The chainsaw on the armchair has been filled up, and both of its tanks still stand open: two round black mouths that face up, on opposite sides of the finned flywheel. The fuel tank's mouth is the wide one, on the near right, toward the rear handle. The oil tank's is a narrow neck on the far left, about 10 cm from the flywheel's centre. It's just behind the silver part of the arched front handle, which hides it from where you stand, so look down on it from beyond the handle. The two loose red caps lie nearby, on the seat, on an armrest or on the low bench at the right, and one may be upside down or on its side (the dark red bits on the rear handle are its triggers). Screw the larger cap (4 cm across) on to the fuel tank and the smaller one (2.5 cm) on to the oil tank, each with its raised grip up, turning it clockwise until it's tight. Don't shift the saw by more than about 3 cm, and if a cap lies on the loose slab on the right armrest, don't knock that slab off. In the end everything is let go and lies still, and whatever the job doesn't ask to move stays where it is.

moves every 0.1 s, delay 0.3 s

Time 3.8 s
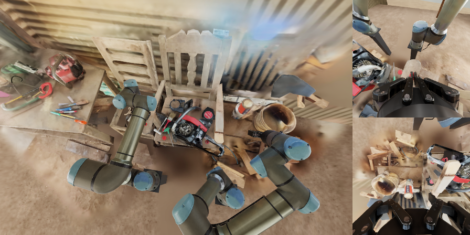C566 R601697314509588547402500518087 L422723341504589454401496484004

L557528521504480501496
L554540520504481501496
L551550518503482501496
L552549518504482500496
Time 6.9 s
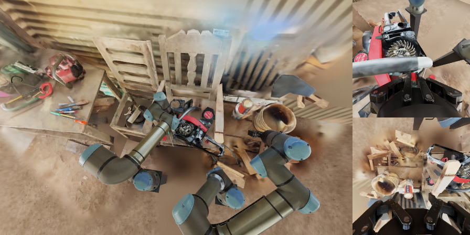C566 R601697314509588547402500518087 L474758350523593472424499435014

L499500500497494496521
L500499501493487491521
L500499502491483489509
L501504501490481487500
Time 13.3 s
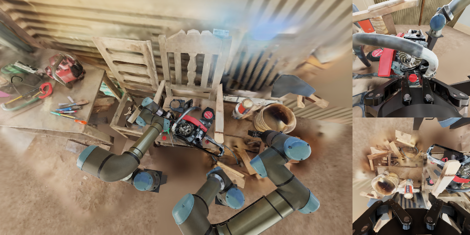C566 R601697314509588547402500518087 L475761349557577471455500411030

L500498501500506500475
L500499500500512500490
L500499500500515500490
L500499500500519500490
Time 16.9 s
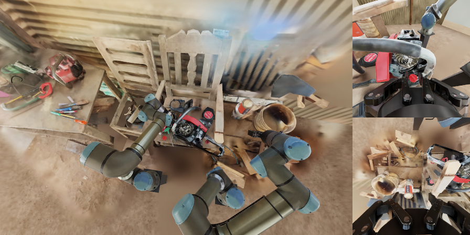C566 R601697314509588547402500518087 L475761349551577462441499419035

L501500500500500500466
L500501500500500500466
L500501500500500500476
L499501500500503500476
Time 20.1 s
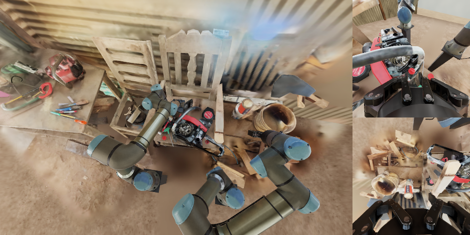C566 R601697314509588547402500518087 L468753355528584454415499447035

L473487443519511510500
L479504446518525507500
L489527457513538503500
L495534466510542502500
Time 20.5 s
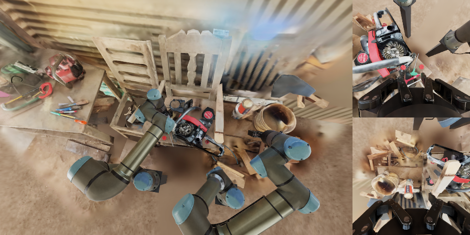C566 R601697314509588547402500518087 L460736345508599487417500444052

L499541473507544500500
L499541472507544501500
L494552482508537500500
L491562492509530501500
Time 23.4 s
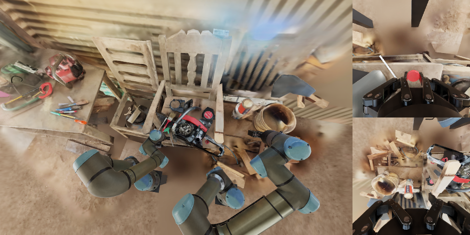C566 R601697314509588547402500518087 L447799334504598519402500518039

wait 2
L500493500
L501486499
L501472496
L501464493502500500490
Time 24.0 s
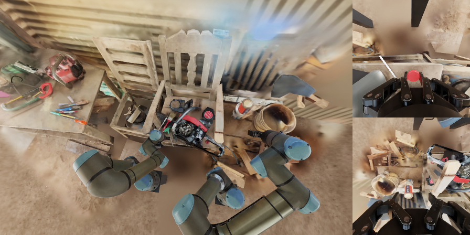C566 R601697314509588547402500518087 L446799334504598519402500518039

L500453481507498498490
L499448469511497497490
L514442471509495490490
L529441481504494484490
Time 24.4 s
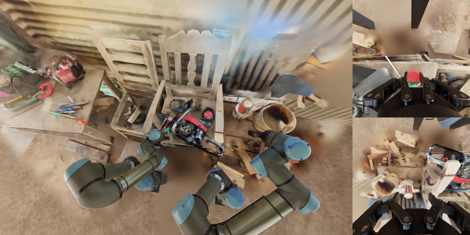C566 R601697314509588547402500518087 L446789331504598520402500518039

R495500503501496504460 L544441495499494478490
R489499506501492507460 L548442499497494477490
R480498513502484514460 L552444505495494475490
R473497517503479517460 L553445505494493474490
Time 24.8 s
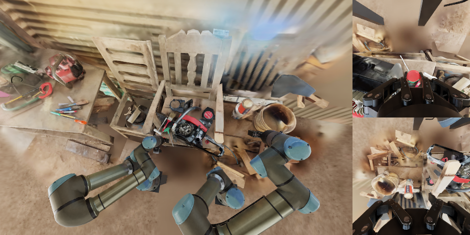C566 R601697314508588547402500517087 L452769323515594529401512512039

R467496521504473523460 L555448508494493471490
R463495523504471525467 L557448509494493470490
R461495524504469527481 L558451511494492468490
R460495524504468527500 L559451511494492467490
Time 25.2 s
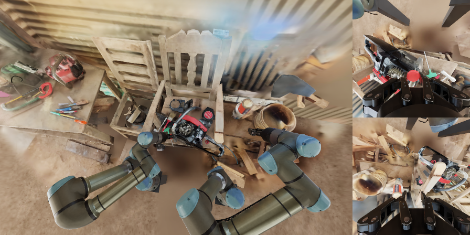C566 R593696318483586548402482497039 L471749324542587526410542503039

R461495523504468527500 L559453511493491466490
R461495524504468527500 L559454511493492466490
R461495523504469527500 L559455511493492466490
R461494523505469527500 L559454511493492466490
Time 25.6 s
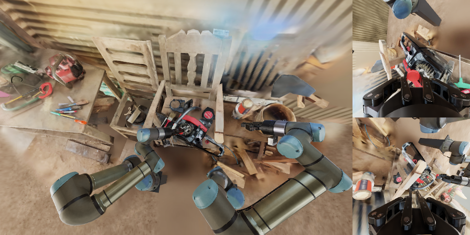C566 R579695326439571536421453460013 L492730328571566527434575491039

R461494522505469527500 L559453511493492466490
R461495522505469527500 L558452512493492466490
R457499515503475521500 L552458511494493469490
R455503508502482515500 L547462510494494472490
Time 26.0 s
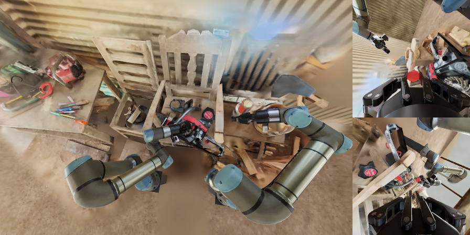C566 R564692334410543508463435434013 L513714333589533531473594479039

R462504501501491507500 L534473507496496480490
R473504499501496503500 L525480505497497486490
R487502498 L511491502499498494490
R494501498 L506496500499499497490
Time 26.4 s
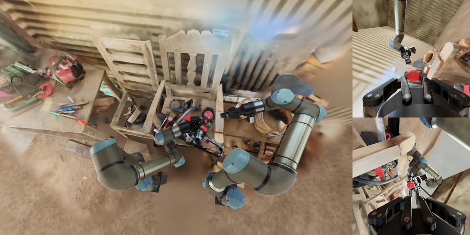C566 R549692339404520482500433426013 L531699337593500538511595472039

hold
hold
hold
hold
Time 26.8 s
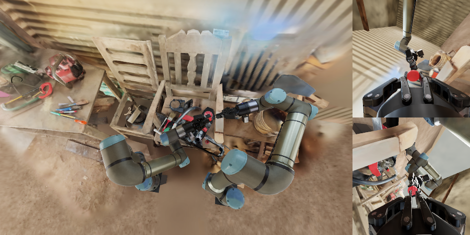C566 R544693339404519480502433425013 L536695338591493540520593471039

R493501500496501498500
R486502499492501497500
R482503498492501497500
R484503498495500498500
R489502499
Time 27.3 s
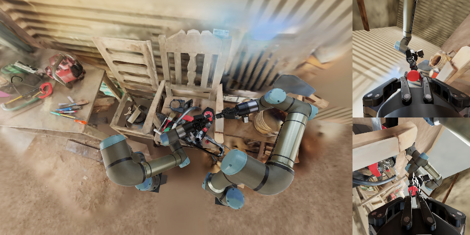C566 R543693339404519480501431427013 L536695338591493540520593470039

R492501499
R495500499
R495501499
R497501500500500500486
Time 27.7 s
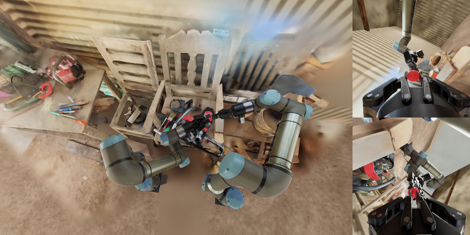C566 R538694338404521479499427431013 L536695338591493540520593470039

R499501500500500500486
R500500500500500500487
hold
hold
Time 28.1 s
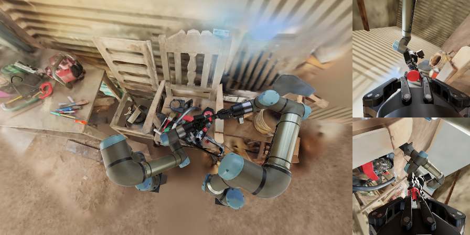C566 R536695338404521480499427431006 L536695338591493540520593470039

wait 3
R500500500500500500514
R500500500500500500513
R500500500500500500512
hold
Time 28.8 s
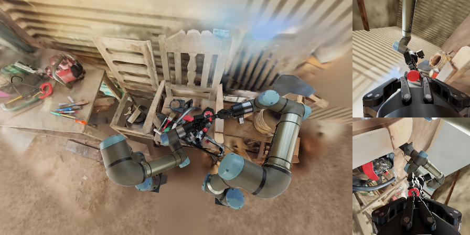C566 R536694338404521480499427431000 L536695338591493540520593470038

R499500499
R498500499
R497500499
R497501500
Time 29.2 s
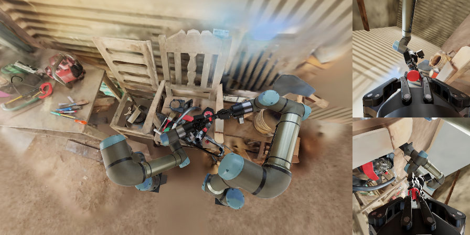C566 R536694338404521480499427432013 L536695338591493540520593470038

R498501500500500500487
R499501500500500500487
R499500500500500500488
R500500500500500500494
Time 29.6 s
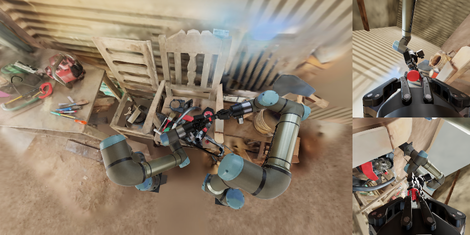C566 R536695337404521479499427432013 L536695338591493540520593470038

R500500500500500500494
R500500500500500500494
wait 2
L500500500500500500518
L499500500500500500518
L499500500500500500518
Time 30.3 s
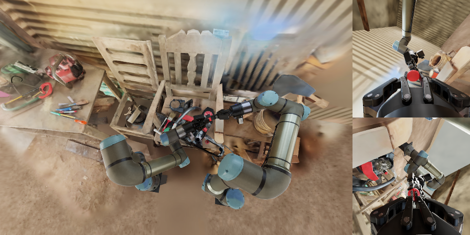C566 R536695337404521480499427432006 L536695337591493540520593470038

L499499500500500500513
L491499497
L483500494
L466501489501500502500
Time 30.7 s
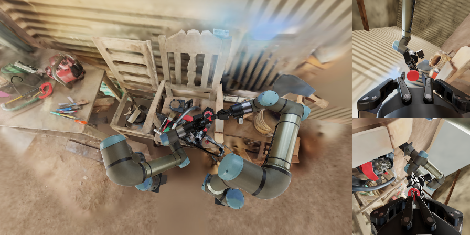C566 R535695337404521480499427432005 L536695337591493540520593470056

L456501486502501504500
R508500501500500499495 L442501487504502512500
R516500502501499497495 L436502491505503518500
R509512497506495488495 L430501498508504526500
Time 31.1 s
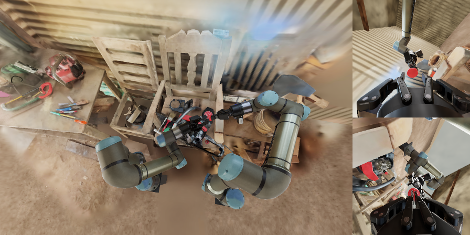C566 R535695337404521480499427432005 L528696335591495540519594470056

R496525492511491481495 L430501502509505531500
R480538484516487473495 L429499505510506534500
R475542482518486470495 L430498506510506535500
R471545480519486467495 L429498507511506535500
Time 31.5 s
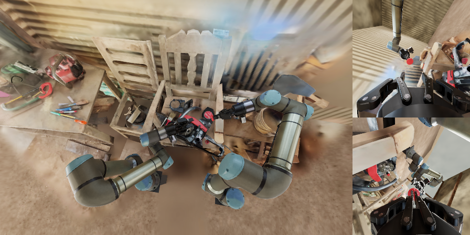C566 R538697337407530477495430428005 L506698332592516537493597476056

R472545481519486467495 L430499507511507535500
R472545481518485468495 L429499506511507535500
R472545482518485468495 L429499507510506535500
R472544482518485468495 L429498507511506535500
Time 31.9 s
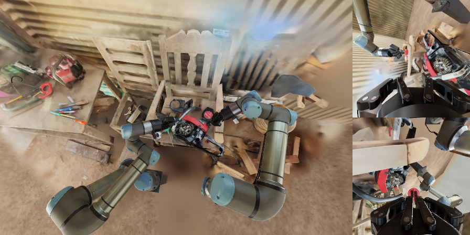C566 R530712330430567474487452413005 L480699334579551534450586489056

R472543482519486468495 L429499508510506535500
R476538484517487472495 L429499508510506535500
R479533486514489475495 L429499508510506535500
R485523491510492482495 L437498507510505531500
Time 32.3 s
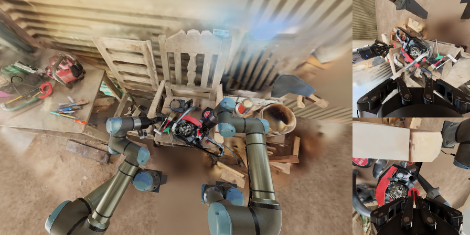C566 R520729324467593483490479403005 L454699337553577536417556503056

R489517493507494487495 L445498506509505528500
R495509497503498495495 L462497504506503519500
R498504499 L472497503504503514500
L487497501502501506500
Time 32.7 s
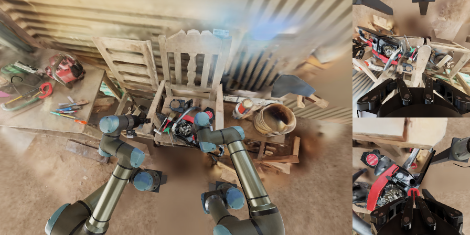C566 R513739319497600498500498400005 L430700339520588543402516514056

L494498501501501503500
hold
hold
hold
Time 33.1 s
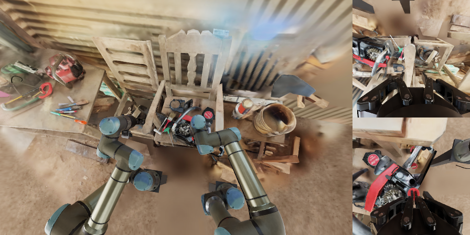C566 R512741318500600500501500400005 L421700340507588546401499517056

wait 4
R506506500
R512512501
R519522501
R522525501501500499495
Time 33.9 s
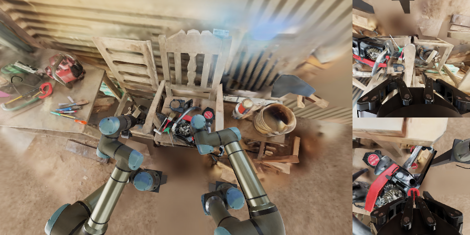C566 R512741318500600499501499400005 L421699340507588546401499517056

R515522500
R507516500
R500509500
R500507499
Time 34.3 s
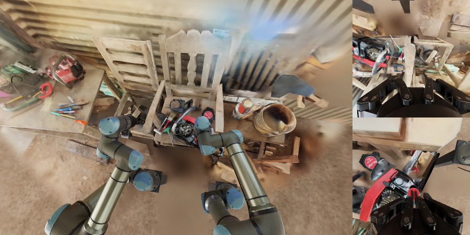C566 R518748319500600500501500400005 L421699340507588546401499517056

R500504500
R500505500
R500503500500500500514
R500502499
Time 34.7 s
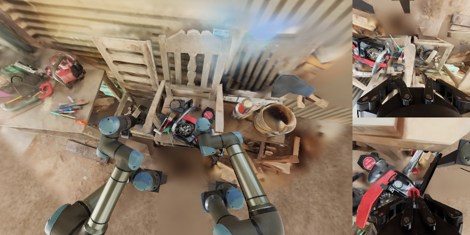C566 R519752319500600500501500400005 L421699340507588546401499517056

hold
R500501499500500500493
R500500499500500500489
R500500499500500500489
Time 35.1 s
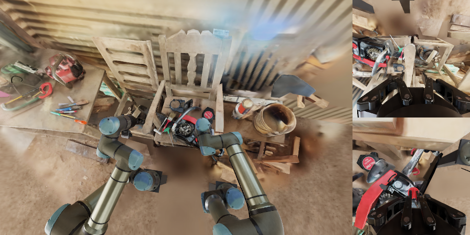C566 R519753319500600500501500400017 L421699340507588546401499517056

hold
hold
hold
hold
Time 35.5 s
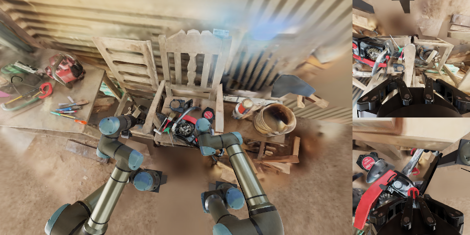C566 R519753319500600500501500400007 L421699340507588546401499517056

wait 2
R499502500500506500500
R498503500500512500500
R498504500500517500500
R498504500500516500500
R499504500500522500500
R499503500500528500500
R500503500499538500500
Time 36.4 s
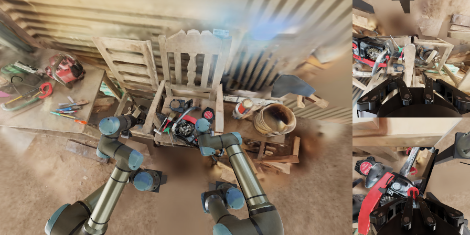C566 R519753319500600500487500401007 L421699340507588546401499517056

R500501501500541500500
R500501500500544500500
R500500500500543500500
R500501499500544500500
